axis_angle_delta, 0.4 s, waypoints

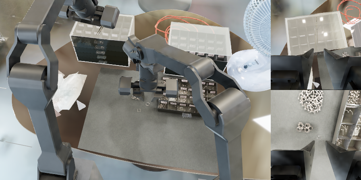R 294 24 38, -1 -3 -100, 8 -100 3, 24. L 453 229 208, 44 -7 -89, -15 -99 0, 23. Camera -119 -1 702, 55 9 -83, 16 -99 0

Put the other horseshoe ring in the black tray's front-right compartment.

right position: 0.0 0.0 -2.8; rotation: 0.15 -0.86 -0.48 0.5; gripper: 2.3
left position: 0.0 0.0 0.0; rotation: 0.56 0.34 0.76 0.1; gripper: 2.4
